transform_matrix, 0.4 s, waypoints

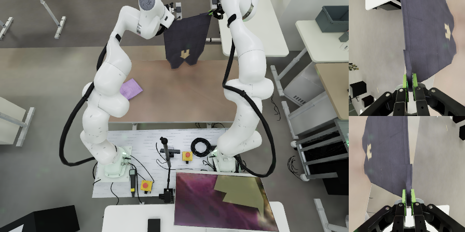R 762 -280 483, 51 47 -72, 75 17 64, 12. L 695 0 484, 67 -20 -72, -75 -17 -64, 12. Camera -240 -25 1150, 41 -1 -91, -3 -100 0
right matrix: -0.421 0.752 0.508 0.762 0.868 0.171 0.466 -0.280 0.264 0.637 -0.724 0.483; gripper: 0.012
left matrix: -0.006 -0.745 0.667 0.695 -0.964 -0.172 -0.201 0.000 0.265 -0.644 -0.718 0.484; gripper: 0.012

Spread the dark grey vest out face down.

right matrix: -0.396 0.808 0.437 0.738 0.874 0.185 0.449 -0.285 0.282 0.560 -0.779 0.468; gripper: 0.000
left matrix: 0.022 -0.808 0.588 0.670 -0.959 -0.184 -0.216 -0.006 0.282 -0.559 -0.779 0.470; gripper: 0.000
